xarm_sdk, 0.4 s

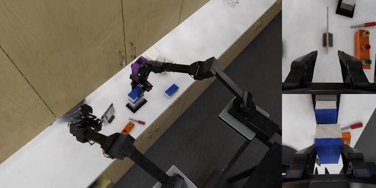R 512 18 147, -3 40 -92, -100 -4 2, 45. L 549 287 129, 10 -70 -71, -97 -24 9, 46. Camera 29 487 1264, 35 -37 -86, -71 -70 1
right.set_servo_cartesian([512.1, 17.9, 146.9, 178.8, 23.5, -88.2])
right.set_gripper_position(589)
left.set_servo_cartesian([548.9, 287.1, 129.3, 172.9, -44.2, -71.4])
left.set_gripper_position(595)

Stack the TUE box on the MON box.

right.set_servo_cartesian([517.5, 14.7, 146.2, 178.9, 23.5, -89.0])
right.set_gripper_position(460)
left.set_servo_cartesian([549.1, 286.9, 129.1, 172.8, -44.3, -71.3])
left.set_gripper_position(598)
